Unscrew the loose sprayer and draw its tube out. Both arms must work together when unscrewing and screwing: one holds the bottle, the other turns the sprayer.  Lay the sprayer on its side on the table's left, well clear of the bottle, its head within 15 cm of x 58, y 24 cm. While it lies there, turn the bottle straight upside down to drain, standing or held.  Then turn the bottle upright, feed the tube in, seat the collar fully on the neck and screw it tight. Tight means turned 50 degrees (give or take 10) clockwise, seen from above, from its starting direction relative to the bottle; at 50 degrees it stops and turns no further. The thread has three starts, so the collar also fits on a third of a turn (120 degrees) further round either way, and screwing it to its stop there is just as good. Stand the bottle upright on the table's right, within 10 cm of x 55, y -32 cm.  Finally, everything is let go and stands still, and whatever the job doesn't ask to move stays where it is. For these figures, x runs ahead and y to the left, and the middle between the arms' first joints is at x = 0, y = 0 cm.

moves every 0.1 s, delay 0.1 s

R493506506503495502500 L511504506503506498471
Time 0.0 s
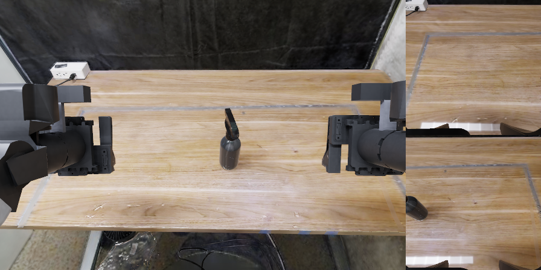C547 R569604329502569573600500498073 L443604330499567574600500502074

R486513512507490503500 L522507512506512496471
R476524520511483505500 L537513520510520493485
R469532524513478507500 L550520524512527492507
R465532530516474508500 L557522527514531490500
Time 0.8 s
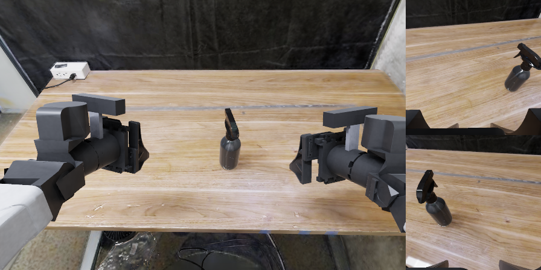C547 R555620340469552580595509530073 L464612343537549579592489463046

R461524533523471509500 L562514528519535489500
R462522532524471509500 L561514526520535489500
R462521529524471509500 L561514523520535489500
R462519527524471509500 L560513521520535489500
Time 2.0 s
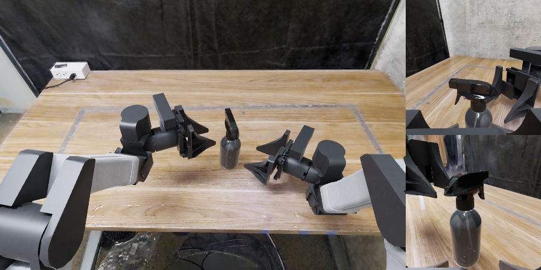C547 R531642363418505557557498582073 L505624365593504537537501407046

R494507495499496502500 L504508496498504499500
R494509495497497501500 L504511497497503500500
R495510495497498501500 L504512497497502500500
R496508496497498501500 L503511497497502500500
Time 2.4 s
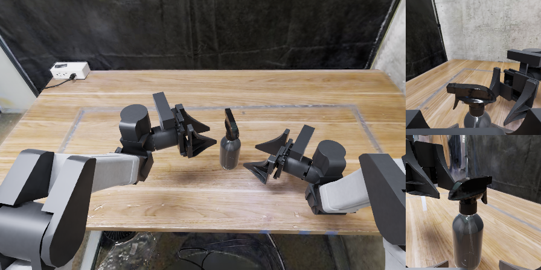C547 R530641363416503555555497584073 L505623365594502535535503406046

R497506496 L502507498
R498504497 L501502498
hold
hold
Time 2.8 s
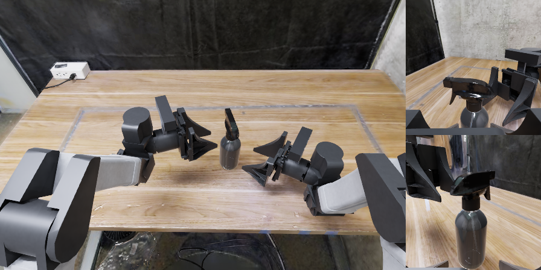C547 R529643362416504553553499585073 L506625364594503533533500406046

hold
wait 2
R488502507 L510501503
R478502512500500501500 L518501506
R477502514 L519502507
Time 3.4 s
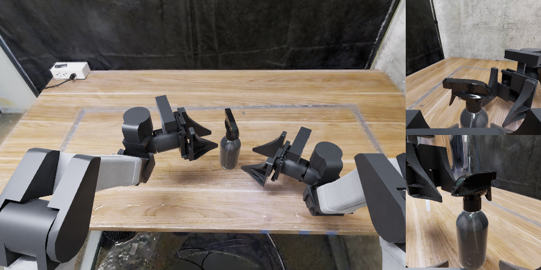C547 R528643362415503552552499585073 L507625364595502533533501405046

R479501516501502501500 L518504508
R486499517501504501500 L513505509498496501500
R489498518502504501500 L510506511497495501500
R489498516501504501500 L509506510497496501500
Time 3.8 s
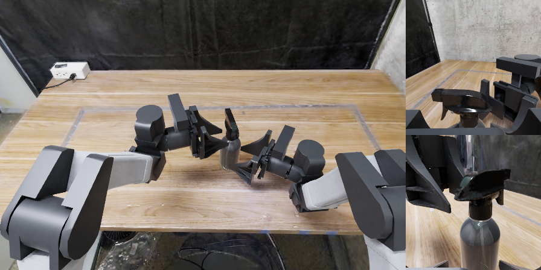C547 R519644365414503551551500586073 L514624365595502530530503405046

R491498514501503501500 L507507509497496501500
R493498513501503501500 L505509507496496501500
R495499512501503501500 L504509506496496501500
R495499511501503501500 L504508506496497501500
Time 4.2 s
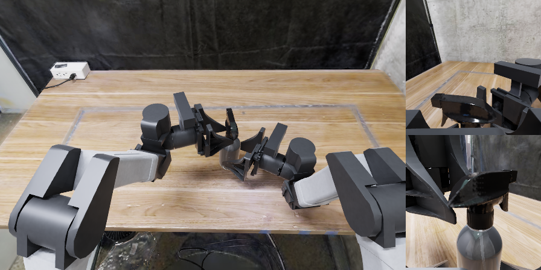C547 R515644367414502551551499586073 L517624366595501531531503405046

R494499510 L505508507496497501500
R494498511 L505508507496497501500
R497497509 L502508505496497501500
R500497508 L500508504496497501500
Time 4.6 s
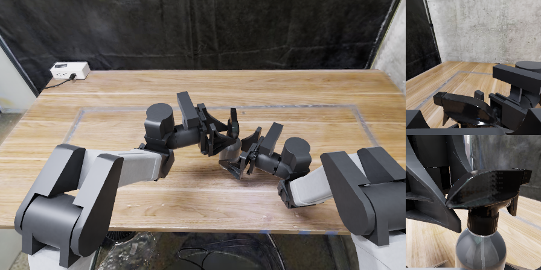C547 R513645369414501552552499586073 L519624367595501531531503405046

R502498506 L499507504496497501500
R502498506 L499508504496497501500
R502498506 L499507504497497501500
R502498506 L499507503497498501500
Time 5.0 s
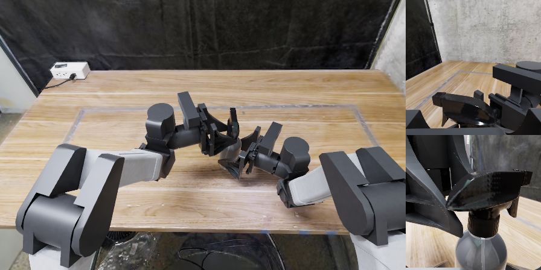C547 R513644369414501552552499586073 L519625367595501532532502405046

R502499506 L499505502
R501500504 L500503501
R501502502
R501502500
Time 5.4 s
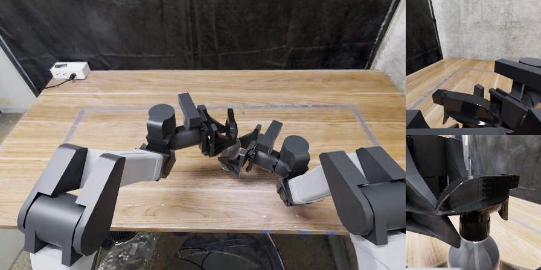C547 R513643370415500553553498585073 L519627368594503534534500406046

hold
hold
hold
R500501499499500500460 L500499500501500500460
R500501499499500500460 L500499500501500500460
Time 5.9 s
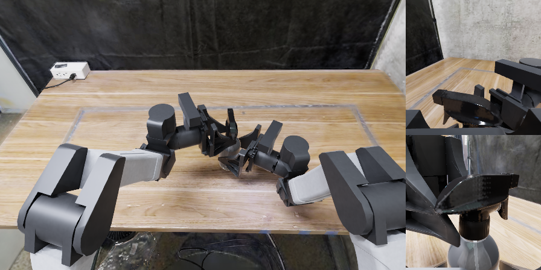C547 R513644371415500553553498585067 L519627368594503534534500406039

R500501499499500500460 L500499500501500500468
R500501500499500500460 L500499499501501500473
R500501500499500500460 L500499499501501500473
R500501500499500500460 L500499499501501500473
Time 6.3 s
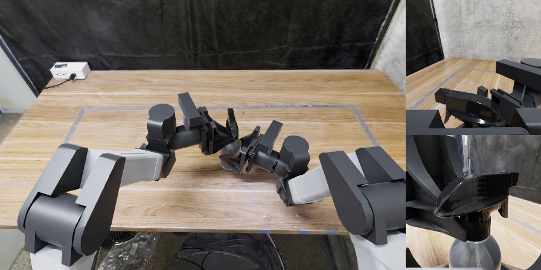C547 R513644371415500553553498585056 L518627369594503535535500406028

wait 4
L500499499500493500490
L500499499500486499490
L500499499500479499490
L499498498498475499490
L498498499497473499490
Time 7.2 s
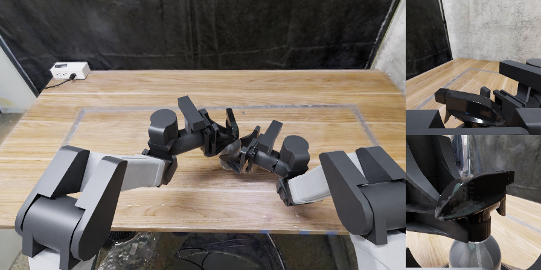C547 R513644371415500553553499585056 L519627369589502545545502411028

L498498498497473499490
L498498498497473499490
L497498498497473498490
L497497497497473498490
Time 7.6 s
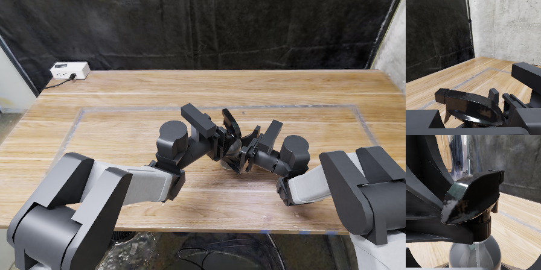C547 R513644371416500554554499584056 L519627369575502566566503425028

L496497496497473498490
L496494496497480498490
L496492496498487498490
L496488495498494498490
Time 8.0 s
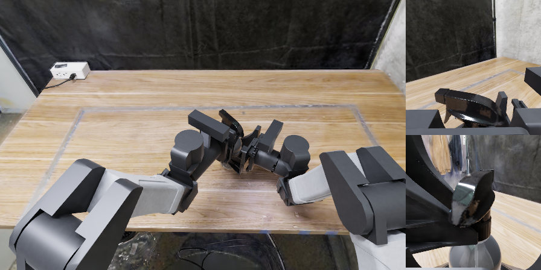C547 R514644371416500554554500584056 L519627370558503581581503442028

R499501498 L496485494498496498490
R499501498 L497477494498498498490
R499501498 L498469493
L500455491
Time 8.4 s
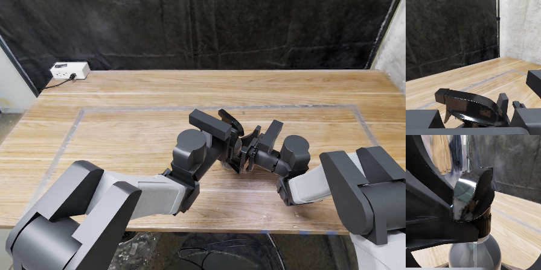C547 R513644371416500554554499584056 L519625369556504583583502444028

L503443491
L507431489
L507424489
L503424489499497499490
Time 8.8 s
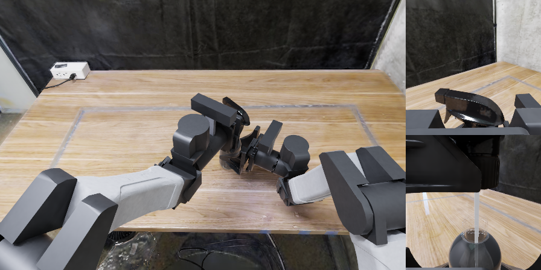C547 R513644371415500553553499585056 L522611367558503581581501442028

L500429490498496500490
L482449492492496507490
L465469493486497513490
L465490493485497514490
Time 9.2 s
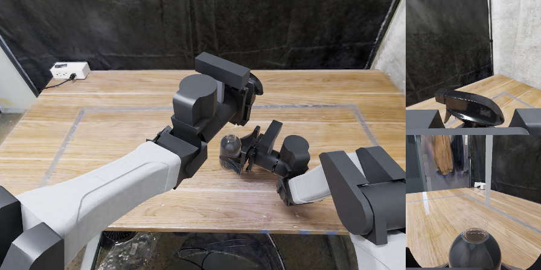C547 R513644371415500553553499585056 L524587366559501581581502441028

L456507494483498517490
L452520492482500520490
L462521491485501517490
L460521490486502517490
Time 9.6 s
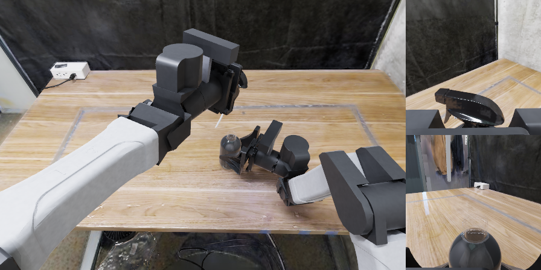C547 R513644371415500553553499585056 L514587366556520580581505442028

L461521489487503516490
L464517489489503515490
L460519491489503515490
L459525491488503516490
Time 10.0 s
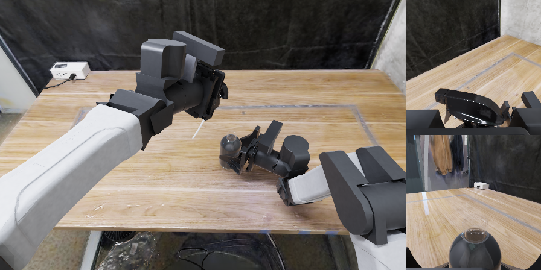C547 R513644371415500553553499585056 L503593365553538576579509440028

L462526491488503516490
L461532493487503516490
L460537493486503517490
L461538493486503516490
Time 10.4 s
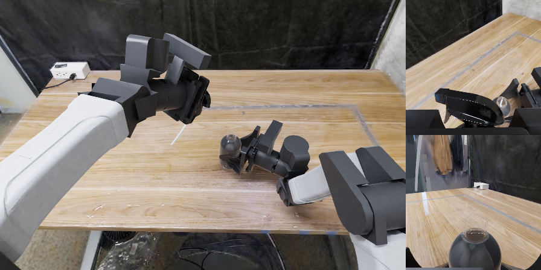C547 R513644371415500553553499585056 L493599364549552570576513436028

L459538492486503517490
L459536492486504517490
L460533492487504516490
L459533492487504516490
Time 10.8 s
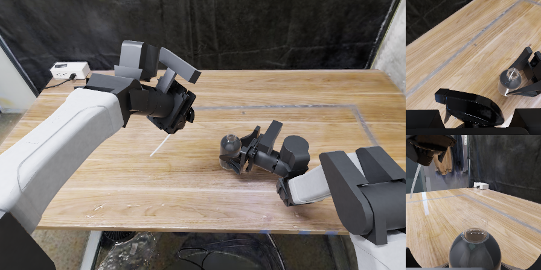C547 R513644371415500553553499585056 L482610363542567561572516432028

L458534491487503516490
L459532491487503516490
L458533492487503517490
L455532492487502518490
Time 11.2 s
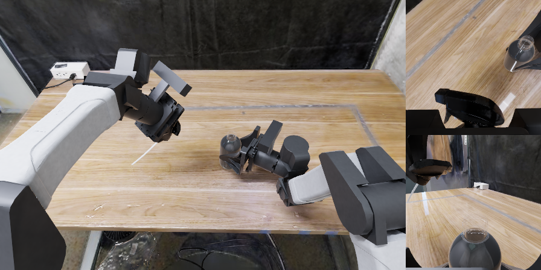C547 R513644371415500553553499585056 L472620362535579550567516428028

L456531492488502518490
L454531492488502518490
L454531492487502519490
L455529493488502518490
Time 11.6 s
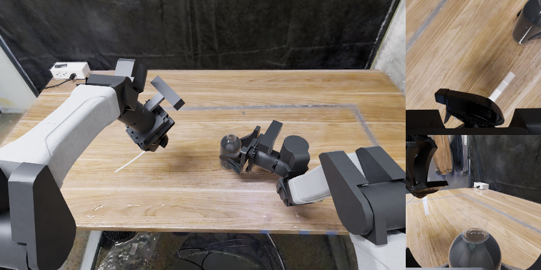C547 R513644371415500553553499585056 L462630361525589539562516423028

L455530493488502519490
L456530492488502519490
L458528493488501518490
L467527494489500517490
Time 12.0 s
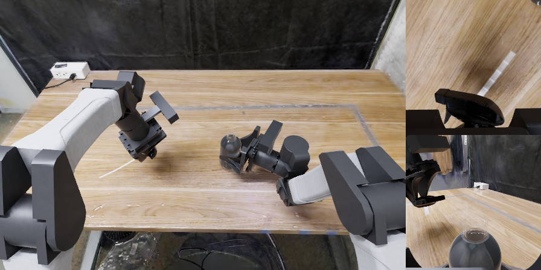C547 R513644371415500553553499585056 L452640360513595527558515420028

L474523494491499516490
L480519495493499514490
L484514496494499512490
L486510497496499510490
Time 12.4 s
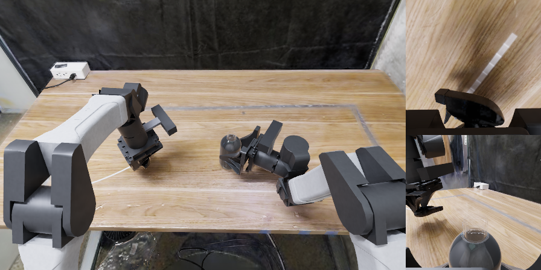C547 R513644371415500553553499585056 L446649359502598518557514419028

L489507498497499509490
L491506497497499509490
L493505497497500507490
L493506497498499506490
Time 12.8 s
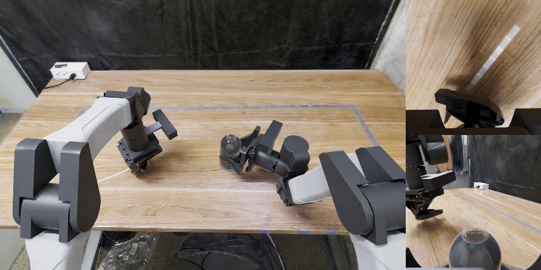C547 R513644371415500553553499585056 L445652360496599515556515419028

L493506496498499505490
L493506497499499505490
L494506497499499504490
L494506496499499504490
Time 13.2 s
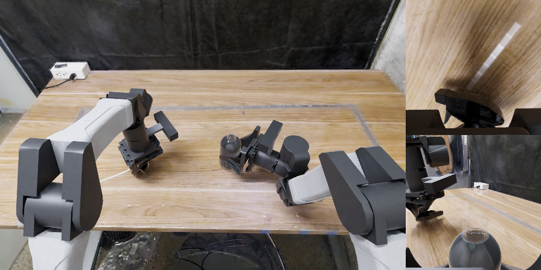C547 R513644371415500553553499585056 L444653360495599515556515418028

L494506496498499504490
L494506495498499504490
L494505495498499504490
L494504495498499504490
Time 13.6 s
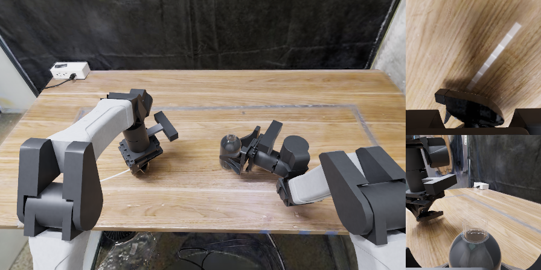C547 R513644371415500553553499585056 L444653360495599515556515418028

L495504496498500503490
L497503496
L498503497
L499501498
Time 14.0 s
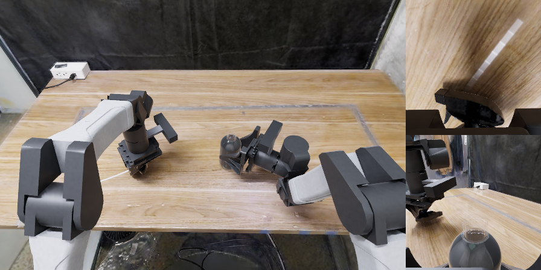C547 R513644371415500553553499585056 L443654359492599514556516418028

hold
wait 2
L501499500500500500519
L501500500500500500519
L501500500500500500518
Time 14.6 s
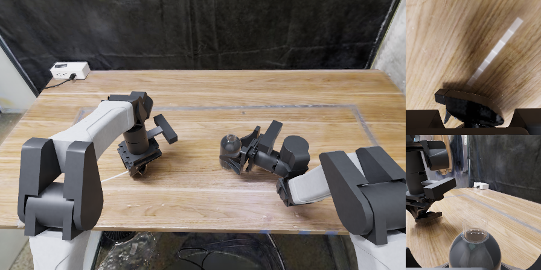C547 R513644371415500553553499585056 L443654359491599513556516418037

hold
hold
hold
R501494498500498500490
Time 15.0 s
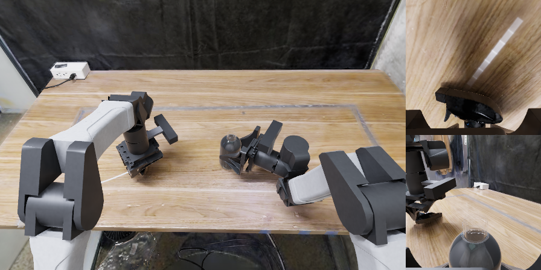C547 R513644371415500553553499585056 L443654359491599513555516418046

R502488497500497500490
R501482491491495503490
R500475486483493506490
R500468481472493510490 L500491500502500497500
R499461479467493512490 L500482500504501495500
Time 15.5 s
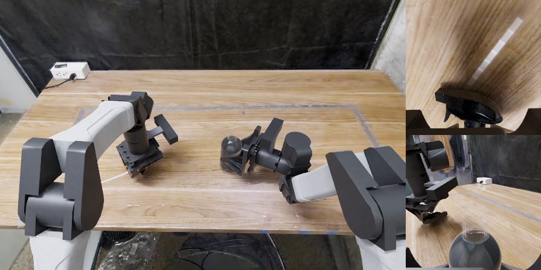C547 R514643367414507550551513585056 L443654359491599513555516418046

R499454478462493515490 L501475500505501492500
R499448479459494517490 L501466500507502491500
R499444481455495518490 L501457503509502489500
R500442481451496519490 L499453503510502489500
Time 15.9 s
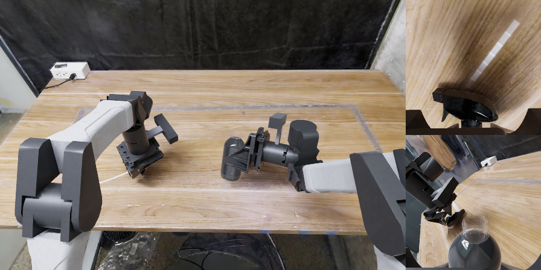C547 R514638359411517542544556570056 L444652358495599514555514418046

R500441482447496520490 L498462502508502491500
R501441482444497520490 L499473501506502494500
R502442484442498520490 L500482500504501496500
R503442486440499520490 L500486500503501496500
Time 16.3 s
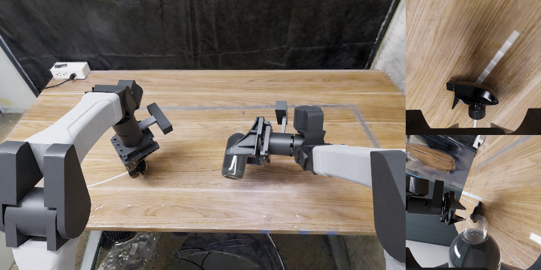C547 R515629353407523529531592525056 L444645359501598519556515418046

R504443491439500520490 L500486500503501497500
R506444496439500519490 L500486500503501497500
R507450501440500518490 L499486500503501498500
R508457505440500518490 L498488500503500498500
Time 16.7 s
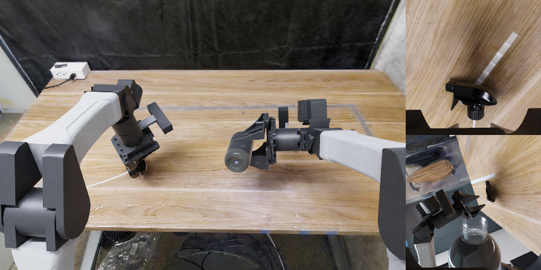C547 R516617350404522517514591461056 L444644359503598520555515418046

R508467509441500516490 L498493500
R509473511442500516490
R509476514447500514490 L500505500
R509476515452500514490 L501505500
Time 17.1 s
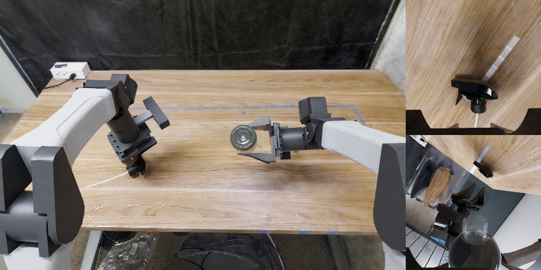C547 R518611350402517507503550413056 L444641359505597523556516418046

R509478516459500512490 L501504500
R508480515464500511490 L500504501
R506482513479500509490 L501504501
R504483511491499507490 L501504501
